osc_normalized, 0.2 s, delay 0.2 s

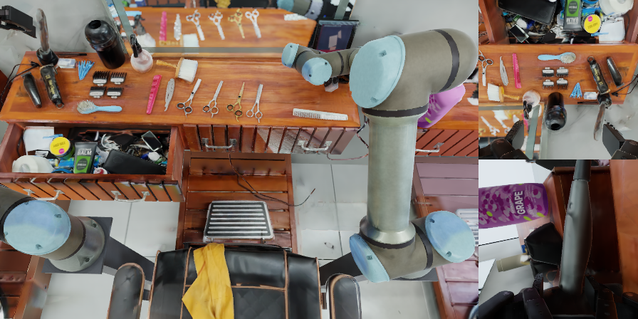R 598 -434 69, 4 -94 -34, 20 35 -92, 52. L 382 521 423, 48 -1 -88, 1 100 0, 88. Camera -162 24 925, 44 -1 -90, 2 -100 2

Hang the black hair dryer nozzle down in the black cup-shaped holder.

[-0.092, 0.043, 0.236, 0.005, 0.000, 0.000, -0.48, 0.000, 0.000, 0.000, 0.000, 0.000, 0.000, -1.00]
